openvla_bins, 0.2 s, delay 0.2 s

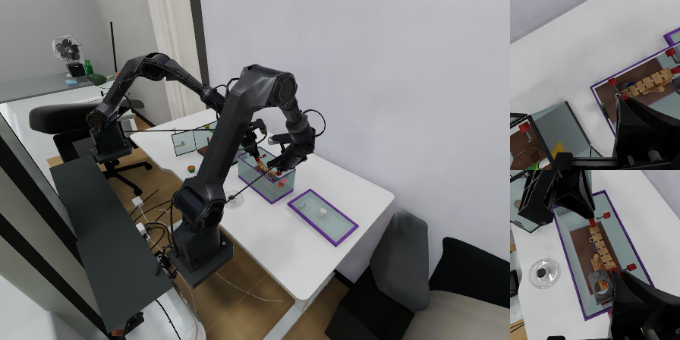R 96 -6 881, -21 36 91, 94 -19 30, 9. L 5 -67 965, 44 64 63, 23 60 -77, 10. Camera 653, 0 -79 -61

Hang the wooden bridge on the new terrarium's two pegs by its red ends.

127 118 120 128 128 128 0 127 118 120 128 128 128 0
